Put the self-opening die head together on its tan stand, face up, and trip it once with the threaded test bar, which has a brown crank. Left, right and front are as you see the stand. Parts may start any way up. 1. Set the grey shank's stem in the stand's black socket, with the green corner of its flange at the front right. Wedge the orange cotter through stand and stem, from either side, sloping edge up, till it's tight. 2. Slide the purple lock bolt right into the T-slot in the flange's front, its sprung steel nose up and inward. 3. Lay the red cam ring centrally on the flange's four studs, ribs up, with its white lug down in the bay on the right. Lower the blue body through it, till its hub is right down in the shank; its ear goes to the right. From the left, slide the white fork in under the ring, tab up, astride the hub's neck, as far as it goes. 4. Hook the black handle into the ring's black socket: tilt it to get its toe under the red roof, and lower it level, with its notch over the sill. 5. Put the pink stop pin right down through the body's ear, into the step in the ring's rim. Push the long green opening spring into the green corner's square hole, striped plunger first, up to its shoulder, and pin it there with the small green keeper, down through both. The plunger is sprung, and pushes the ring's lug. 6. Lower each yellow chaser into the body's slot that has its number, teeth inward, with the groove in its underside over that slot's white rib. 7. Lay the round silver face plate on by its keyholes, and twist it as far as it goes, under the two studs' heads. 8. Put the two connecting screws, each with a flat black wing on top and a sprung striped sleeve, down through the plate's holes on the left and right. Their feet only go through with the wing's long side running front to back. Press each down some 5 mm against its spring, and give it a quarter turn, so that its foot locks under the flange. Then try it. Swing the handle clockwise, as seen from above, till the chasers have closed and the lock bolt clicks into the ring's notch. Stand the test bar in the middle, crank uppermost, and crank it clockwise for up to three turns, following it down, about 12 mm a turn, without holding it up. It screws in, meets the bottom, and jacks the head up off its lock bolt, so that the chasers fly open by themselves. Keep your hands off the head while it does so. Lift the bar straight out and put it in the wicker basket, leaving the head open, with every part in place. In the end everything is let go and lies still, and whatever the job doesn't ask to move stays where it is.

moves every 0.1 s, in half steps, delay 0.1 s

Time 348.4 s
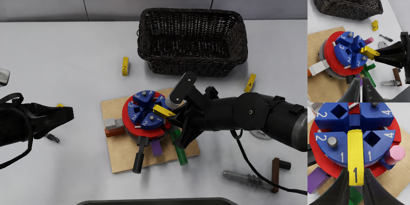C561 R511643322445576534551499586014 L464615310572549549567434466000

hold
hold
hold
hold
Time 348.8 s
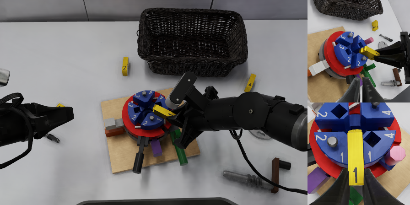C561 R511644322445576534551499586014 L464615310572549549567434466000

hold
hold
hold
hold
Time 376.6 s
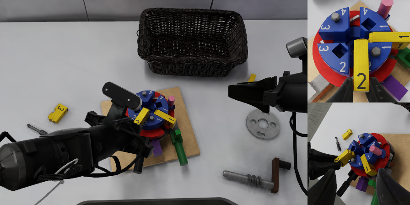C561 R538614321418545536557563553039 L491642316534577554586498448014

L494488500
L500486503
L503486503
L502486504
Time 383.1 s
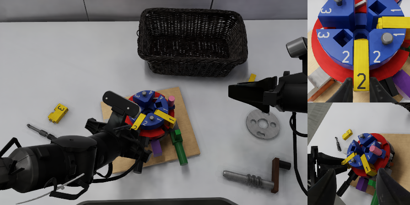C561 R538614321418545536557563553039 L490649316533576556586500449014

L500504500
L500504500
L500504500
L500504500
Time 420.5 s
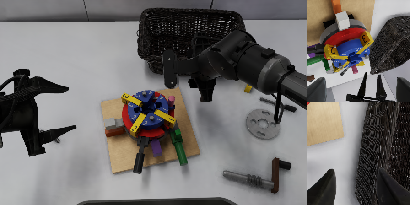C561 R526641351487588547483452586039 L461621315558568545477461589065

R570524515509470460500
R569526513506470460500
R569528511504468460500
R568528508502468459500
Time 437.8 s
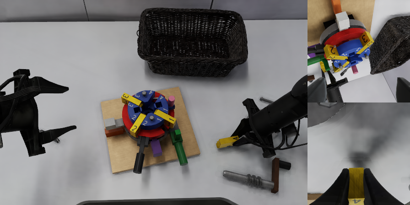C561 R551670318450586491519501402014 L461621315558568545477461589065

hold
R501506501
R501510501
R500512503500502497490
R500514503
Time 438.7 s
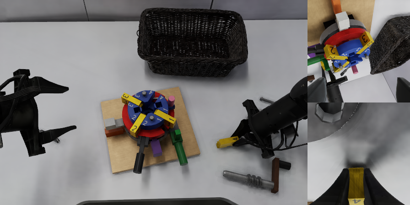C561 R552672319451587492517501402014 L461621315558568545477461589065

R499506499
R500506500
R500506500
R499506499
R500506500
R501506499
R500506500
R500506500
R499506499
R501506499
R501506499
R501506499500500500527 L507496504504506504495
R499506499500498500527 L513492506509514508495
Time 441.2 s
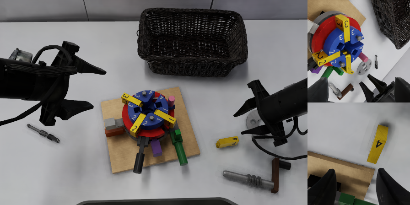C561 R550651323454588512537531413039 L476615323561571536542433561061

R473434506545474492500 L541478521534538520500
R473434503545474492500 L542476522534540520500
R475432501545476492500 L546478520535540518500
R474430498546476493500 L548480519535540518500
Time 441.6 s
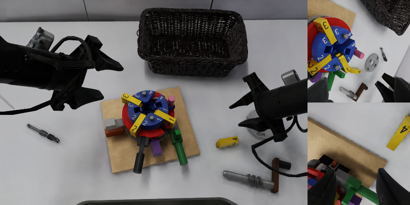C561 R546641323454585526549549428039 L483613326561571535560430538061

R474426496546476493500 L549486517532540518500
R474424493546476493500 L551488519532538518500
R475422491548476495500 L553494519532540518500
R478422488548478495500 L555498517532540518500
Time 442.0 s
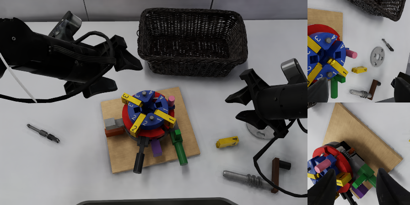C561 R541628322451577541559564451039 L492612329562572531573433509061

R479424484548478495500 L558504517532540518500
R481424483547480496500 L559508515532540518500
R484432482541482496500 L563516514532542518500
R486438485538486497500 L564520512532542518500
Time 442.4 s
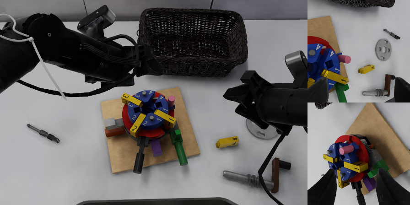C561 R538619319447568551563572470039 L500616330561574528579440486061

R489448488532488497500 L567528512529542518500
R494456489527490497500 L567532509529542518500
R520478499519498491500 L570538506528542517500
R546496506515504484500 L570540504528544517500
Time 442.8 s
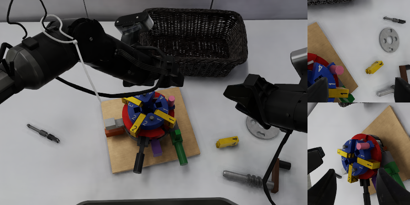C561 R537613317444562556565574483039 L511623331559577522578452459061

R569510511510510477500 L565536500526540516500
R584516511510512471500 L559532497525536511500
R581518506507510471500 L551526497522530509500
R582520499504510471500 L548524498520530507500
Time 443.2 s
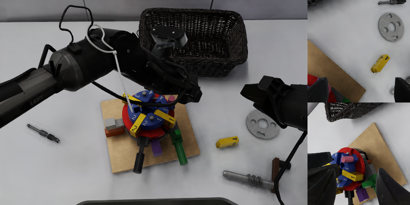C561 R549616319457565562572566481039 L520631330557580518570463439061

R585520496501510469500 L548524498519530509500
R589522491500510467500 L548526495519530509500
R590522487500510467500 L549526490520530507500
R590522481497512468500 L548528489520530507500
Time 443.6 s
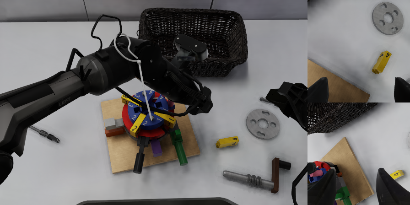C561 R564620318473572564581553474039 L528639328555582514559474424061

R588522477496512469500 L549528490520530507500
R588520471493512469500 L550528489520530507500
R586520467491512468500 L550530486519530506500
R583520465490510469500 L549530485519530506500
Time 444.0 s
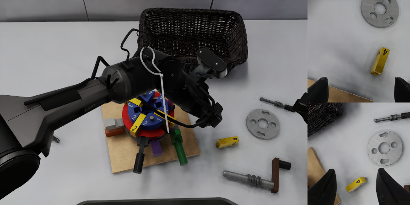C561 R577624315488577563585541466039 L534645325553584512548482414061

R583520459489512471500 L547530483519530506500
R580520453486512471500 L544528484519530506500
R577518451484512472500 L543526482517530505500
R574518445483512471500 L540524482516528503500
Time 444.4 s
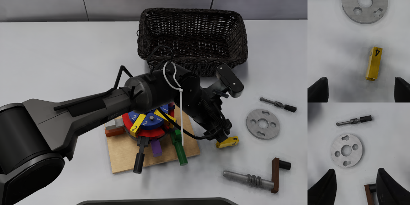C561 R590628308504582557586526457039 L540652322550586509534490406061

R569516441483512474500 L539522484516524503500
R561514444483510477500 L533516487514522502500
R550512451485508481500 L528510490513518501500
R539508457486506485500 L522504493511514499500
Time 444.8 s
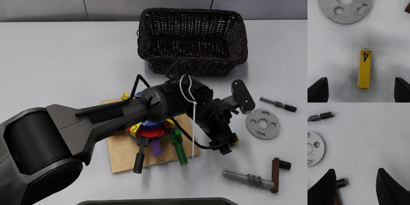C561 R600631300517586548585512449039 L544658319548587507521496402061

R532504464488506486500 L520500496510510498500
R525502469491504489500 L518498498508508497500
R519502476492504490500 L517494499506506497500
R516500479494502492500 L513490501506504497500
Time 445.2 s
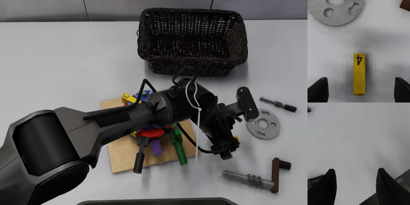C561 R604632295522587543584505446039 L546660317548587507517499401061

R515500481495502493500 L511486502
R515500481495504493500 L510486501
R513500482495502493500 L509486502
R512498481495502493500 L509486502
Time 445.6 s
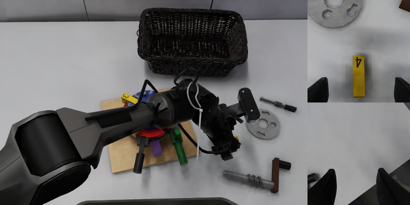C561 R605633292525588541583502445039 L546660317548587508516500401061

R512498484495502493500 L509486502
R508498488497502494500 L509488502
R505496494 L509488502
R504496496 L509488502
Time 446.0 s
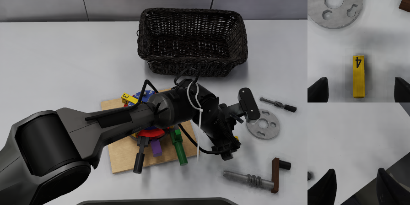C561 R607633291527588539583499444039 L546660317548587508516500401061

R503496497 L509486502
R503494497 L507486501
R503494497 L507488501
R503494497 L507488501
R503494497 L507486501
R503494497 L507486501
R503494497 L507488501
R503496497 L507488501
R503494497 L507488501
R503494497 L507488501
R503494497 L522504506503498497470
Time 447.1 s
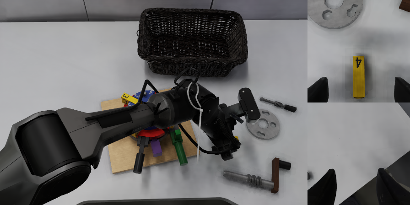C561 R607633291527588539583499444039 L546660317548587508516500401061

R501494499 L532518510501496496470
R503496497 L529520510501496496482
R501496499 L525526509
R501496499 L523524507
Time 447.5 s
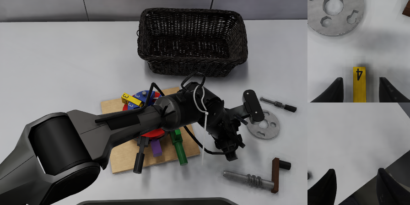C561 R607633291527588539583499444039 L550664318549587509516501401031

R501496499 L525520509
R501496499 L520514505
R501496499 L516512503
R501496499 L514510505
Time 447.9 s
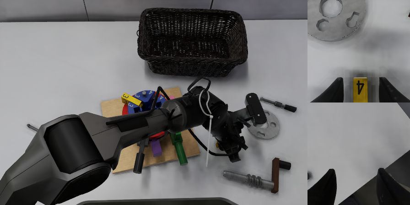C561 R607633291527588539583499444039 L553668319549587509516501401031

R501496499 L514510505
R501496499 L510504504
R501496499 L510504504
R501496499 L511506502
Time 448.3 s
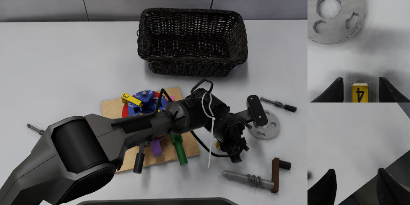C561 R607633291527588539583499444039 L554670319549587509516501401031

R501496499 L510506504
L509502502
L506498503
L506494503
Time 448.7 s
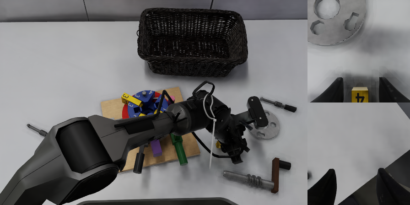C561 R607633290528588539583499444039 L555671320549587509517501401031

L506494503
L504496501
L503496503
L504496501
L504496501
L503496503
L503496503
L503496503
L501496501
L503496503
L501496501
L501496501
hold
L501498501
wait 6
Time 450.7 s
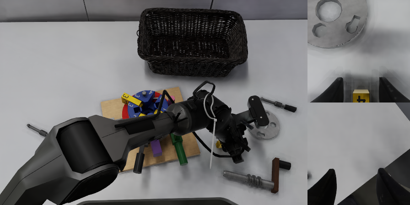C561 R607633290528588538583498444039 L555671320550586509517501402031

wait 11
L500500500500498500500
hold
hold
hold
hold
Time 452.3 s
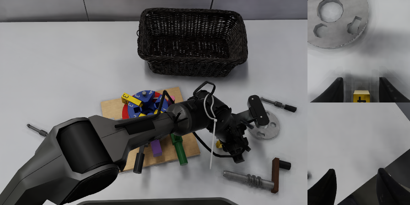C561 R607633290528588538583498444039 L555671320550586510518500402031

L496506499
L491510498
L494508497
hold
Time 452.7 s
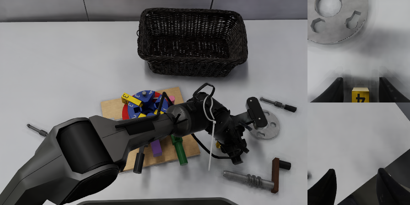C561 R607633290528588538583498444039 L554673319549587510519500402031

L501494501
L501492501
L501492501
L501494501
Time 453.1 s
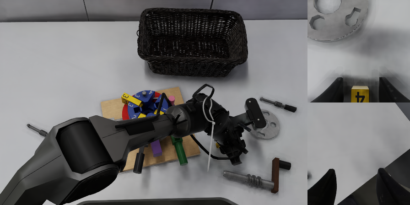C561 R607633290528588538583498444039 L554673320549586510519501402031

hold
L500496500
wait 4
R496498507500494494500 L501498501499500499469
R491496516501486490500 L501498501499500499469
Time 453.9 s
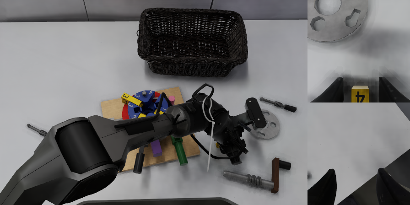C561 R607633290528588538583498444039 L554672319550586510518501402018

R486490528503478481500 L499488501499500499482
R483486536506472476500 L499476501500498500487
R478482545511468473500 L493452505500496500487
R476480548514464472500 L489432506499496501487
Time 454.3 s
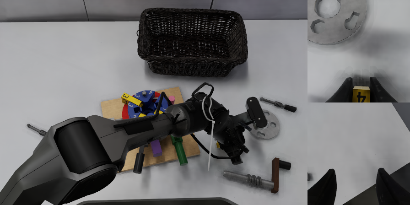C561 R604630295532583546590489457039 L554670319550586510518500402014

R473480545516466477500 L477422520500488500490
R470482543516470479500 L466420534500482500490
R469484537515474484500 L458424543500476500490
R466484534516474485500 L448432545500472500490
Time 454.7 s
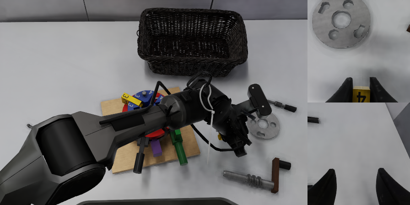C561 R599626302532575558594480473039 L552657322551585513525500403014

R465484533516474488500 L443436545500470500490
R462482533518474489500 L441438544500470500490
R473490524512482492500 L458460529500478500490
R469488523512480492500 L455462529500478500490
